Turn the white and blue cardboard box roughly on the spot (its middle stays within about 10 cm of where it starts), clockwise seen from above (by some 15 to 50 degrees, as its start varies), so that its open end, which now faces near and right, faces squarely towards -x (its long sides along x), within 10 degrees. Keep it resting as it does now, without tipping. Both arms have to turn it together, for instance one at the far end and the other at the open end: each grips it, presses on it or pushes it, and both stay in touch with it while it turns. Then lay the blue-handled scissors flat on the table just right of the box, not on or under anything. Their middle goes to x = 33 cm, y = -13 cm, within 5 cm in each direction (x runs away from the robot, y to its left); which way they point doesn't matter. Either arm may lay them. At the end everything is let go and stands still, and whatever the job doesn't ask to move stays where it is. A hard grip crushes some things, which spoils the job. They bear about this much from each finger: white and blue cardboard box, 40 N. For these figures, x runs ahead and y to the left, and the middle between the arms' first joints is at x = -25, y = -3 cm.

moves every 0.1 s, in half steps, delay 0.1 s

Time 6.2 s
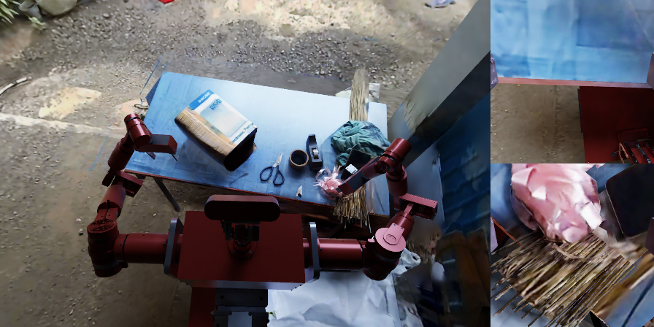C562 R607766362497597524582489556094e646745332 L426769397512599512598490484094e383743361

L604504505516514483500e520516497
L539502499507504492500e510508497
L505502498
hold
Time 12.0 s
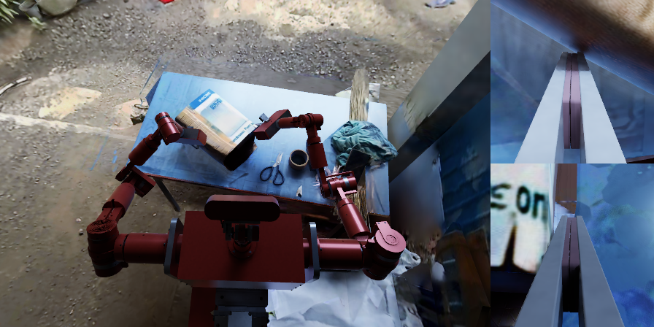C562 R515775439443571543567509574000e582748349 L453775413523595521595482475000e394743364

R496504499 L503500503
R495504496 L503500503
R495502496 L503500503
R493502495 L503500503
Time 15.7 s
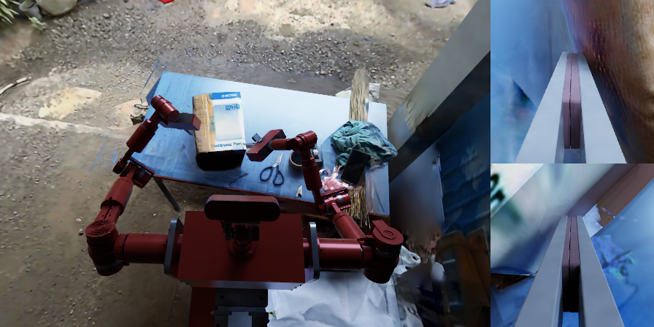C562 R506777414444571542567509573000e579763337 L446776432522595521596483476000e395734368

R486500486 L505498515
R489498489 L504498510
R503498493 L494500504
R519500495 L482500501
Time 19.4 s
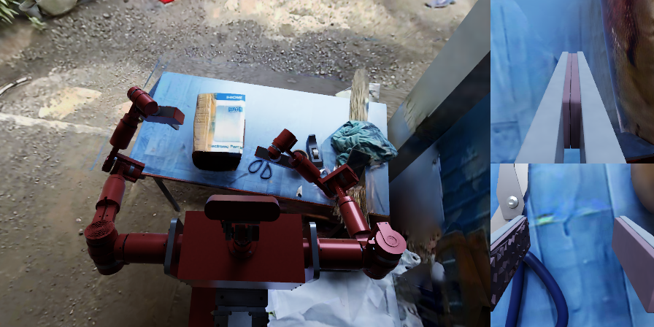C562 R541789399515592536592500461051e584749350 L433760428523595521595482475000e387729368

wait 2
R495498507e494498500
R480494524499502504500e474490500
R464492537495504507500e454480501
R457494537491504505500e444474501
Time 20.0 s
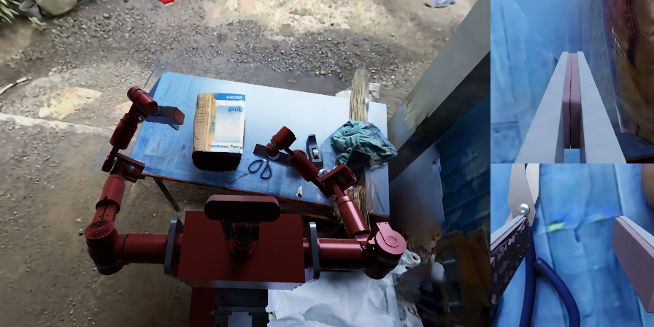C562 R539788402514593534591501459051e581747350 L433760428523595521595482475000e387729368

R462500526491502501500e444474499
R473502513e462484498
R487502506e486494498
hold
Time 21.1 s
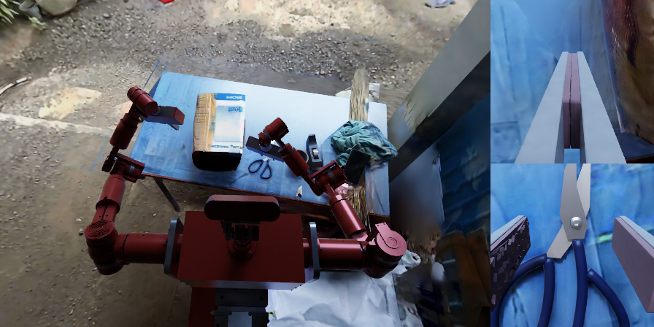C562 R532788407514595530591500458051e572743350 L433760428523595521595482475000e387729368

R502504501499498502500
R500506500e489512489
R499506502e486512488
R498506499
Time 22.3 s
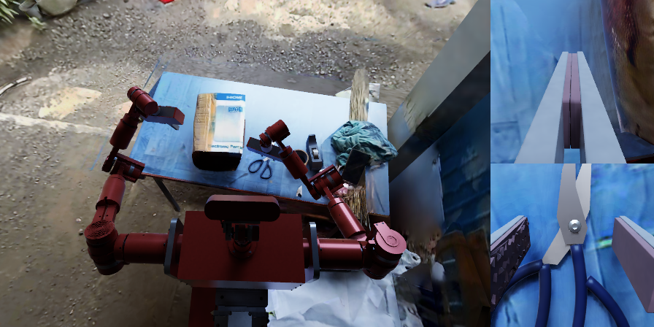C562 R533791407513595530591501459051e570747347 L433760428523595521595482475000e387729368

R500506500
R500506500
R500506500
R500504500
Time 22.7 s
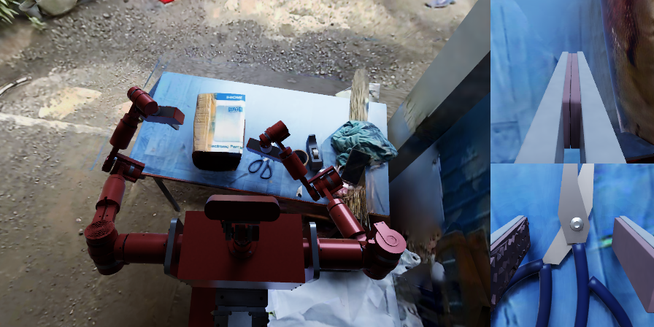C562 R532792407512595530591501459051e570747347 L433760428523595521595482475000e387729368

R502504501
R502506501
R501506498
R500506500
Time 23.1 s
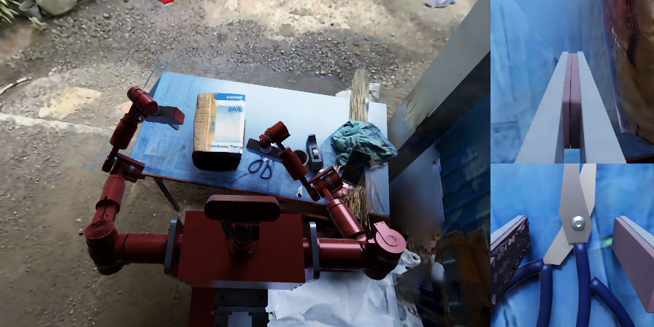C562 R532793407512595529591501459051e570748346 L433760428523595521595482475000e387729368

R500506500
R500500500
R500500500
R501500498
R501498498
hold
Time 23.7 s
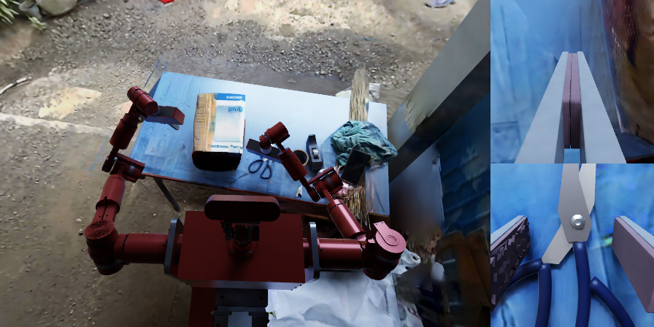C562 R532793407512595530591501459051e570748346 L433760428523595521595482475000e387729368

R500500500500500500460
R500500500500500500460
R500500500500500500463
R500500500500500500478
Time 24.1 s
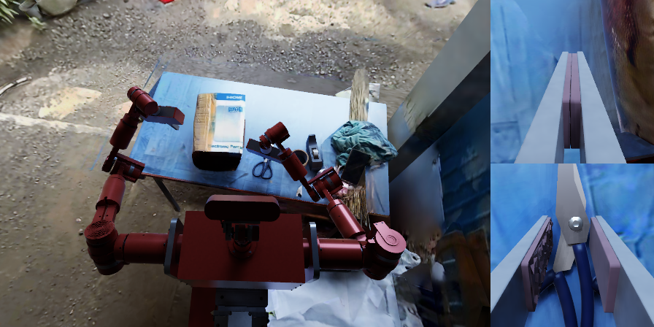C562 R532793407512595530591501459022e570748346 L433760428523595521595482475000e387729368

R500500500500500500480
R500500500500500500480
R500500500500500500480
R499460504
R498420506
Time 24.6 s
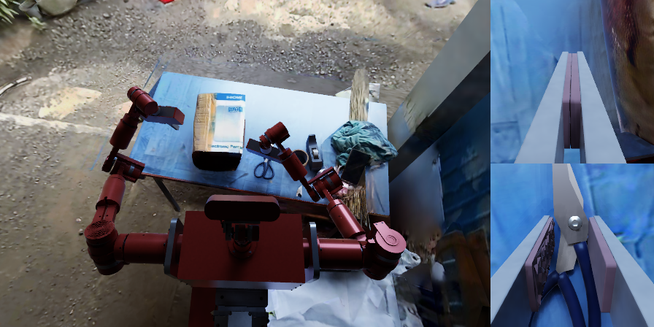C562 R532792407513595529591501459020e570748346 L433760428523595521595482475000e387729368

R498442506
R499484504
hold
hold
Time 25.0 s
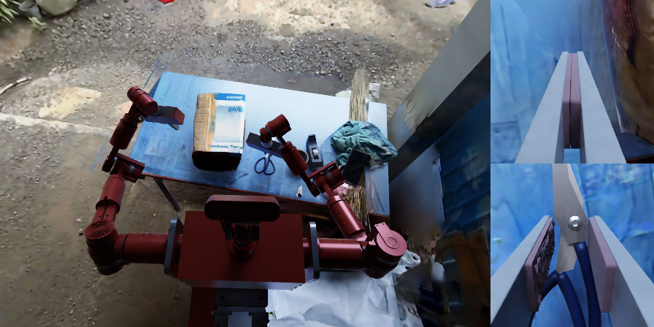C562 R532783408513595530591501459020e569742349 L433760428523595521595482475000e387729368

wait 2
R499500502e500498500
R498498510499494502490e497498501
R498496521499486502490e498498499
R497496529499480502490e496496500
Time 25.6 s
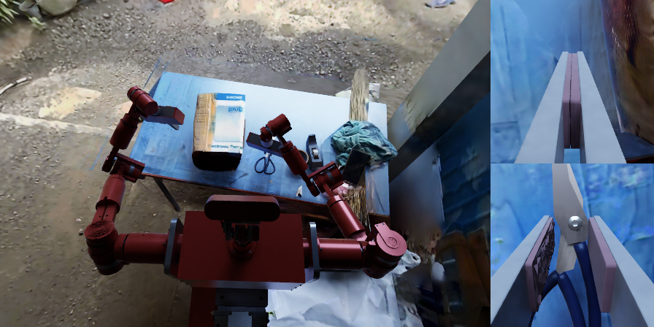C562 R532783409511595530593501462020e569742349 L433760428523595521595482475000e387729368

R497498535499476504490e496494500
R497500540499472504490e496492500
R500502543499468502490e494492500
R502504542500466500490e494492500
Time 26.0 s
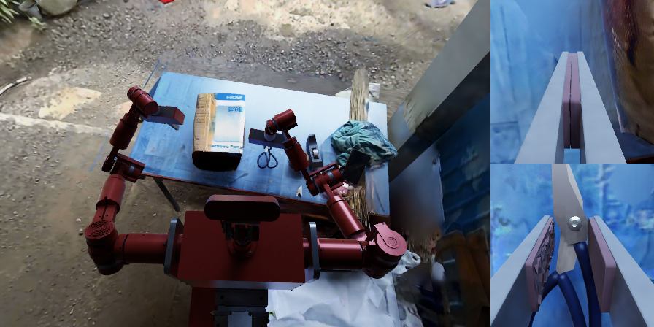C562 R532783417503595530598502482020e568741349 L433760428523595521595482475000e387729368

R501506539500464500490e496492500
R502510538502464501490e496492500
R501512535502466501490e496492500
R501514529501468498490e496490500
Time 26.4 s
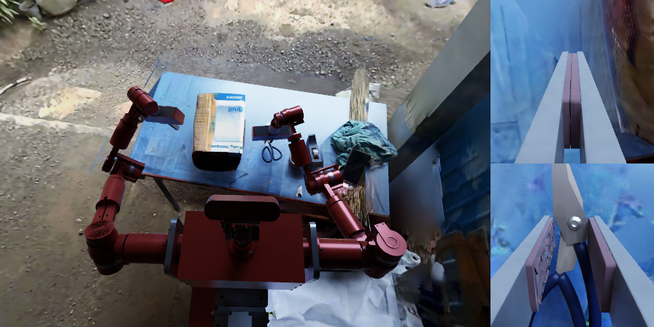C562 R532785425495595531600502509020e567740349 L433760428523595521595482475000e387729368

R499512523503472499490e497492501
R499510519503476499490e497496501
R499510513501482498490e497494501
R500506506500490500490e500496500
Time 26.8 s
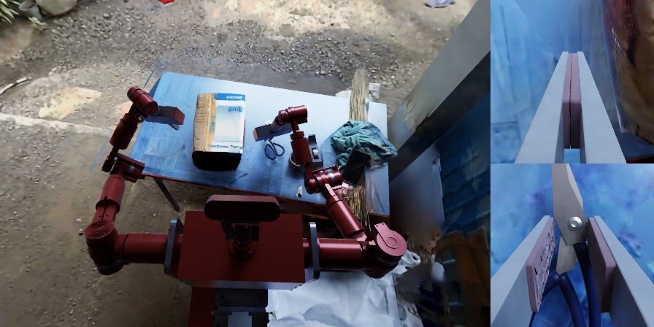C562 R532787430490595531596501527020e566739349 L433760428523595521595482475000e387729368

Re500500500
hold
hold
hold
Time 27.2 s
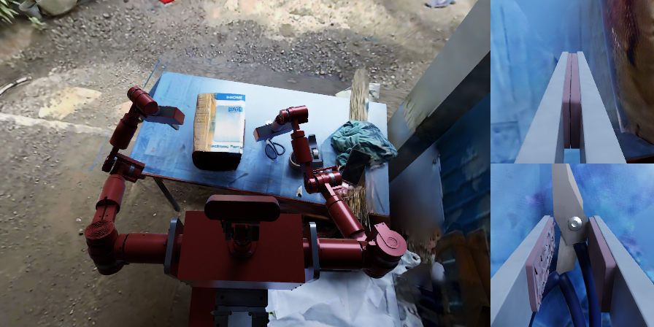C562 R532788430489595530595501532020e566738349 L433760428523595521595482475000e387729368

hold
R499512502
R500522500
R501524498
R500520500
R500514500
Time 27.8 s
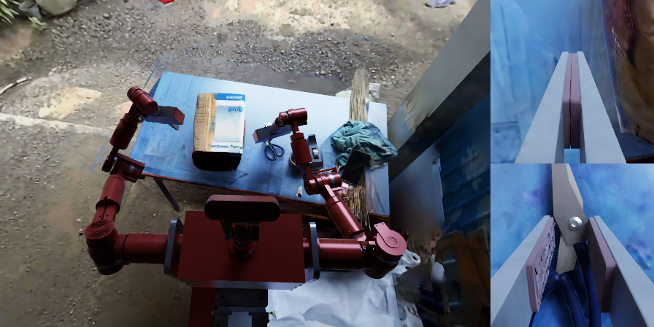C562 R532792430489595530595501532020e566740349 L433760428523595521595482475000e387729368

R500510500
R500504500500500500523
R500500500500500500523
R500502500500500500516
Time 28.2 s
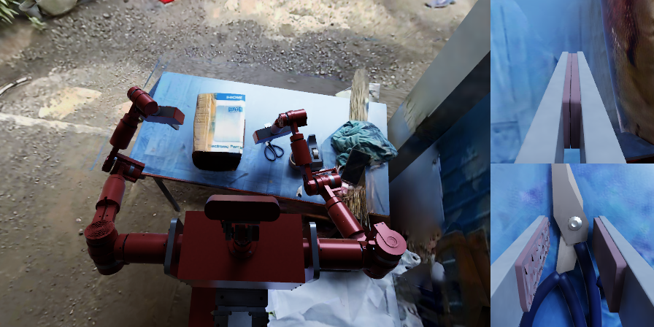C562 R531793430489595530595501532034e566740348 L433760428523595521595482475000e387729368

hold
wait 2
R506458490
R510416480
R511400472e512484513
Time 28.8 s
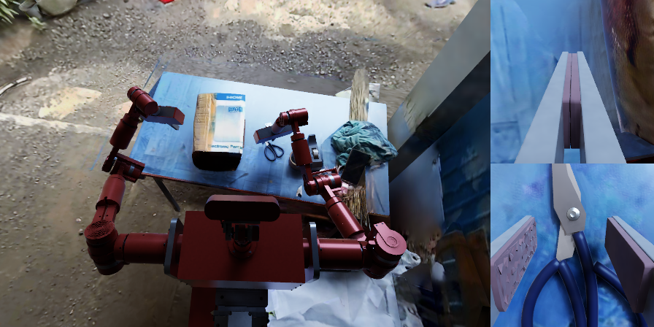C562 R532791429489595530595501532042e566740348 L433760428523595521595482475000e387729368

R512400464e499482508
R509444478
R500486494
hold
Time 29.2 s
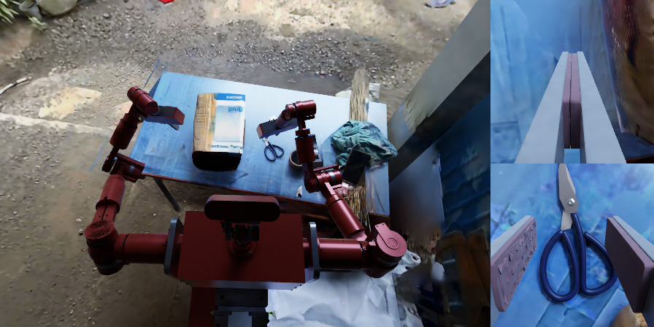C562 R535772424489594531595501532042e566737350 L433760428523595521595482475000e387729368

hold
hold
hold
hold
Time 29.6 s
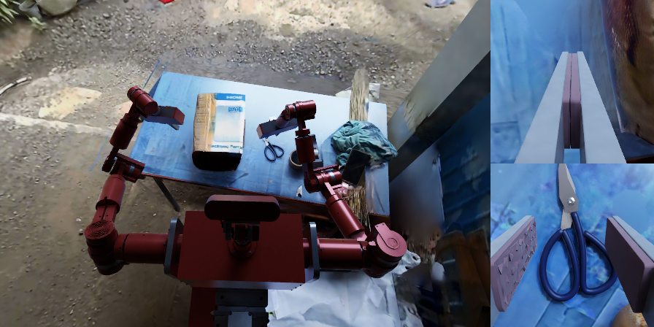C562 R535772424489595531595501532042e566737350 L433760428523595521595482475000e387729368

hold
hold
hold
hold
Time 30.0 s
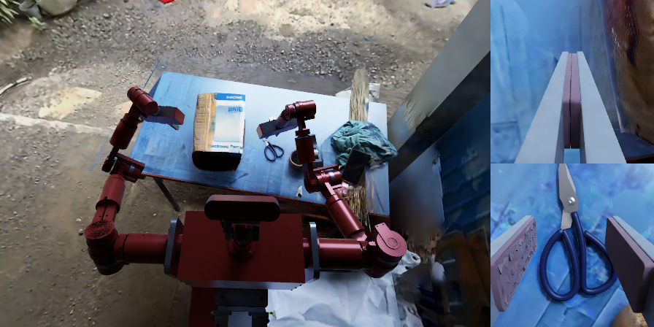C562 R535772424489595531595501532042e566737350 L433760428523595521595482475000e387729368

hold
hold
hold
hold
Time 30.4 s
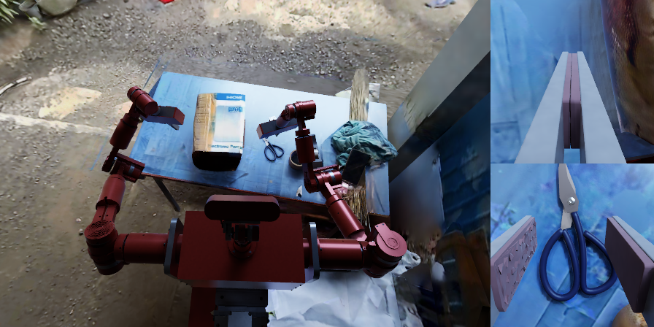C562 R535772424489595531595501532042e566737350 L433760428523595521595482475000e387729368

done
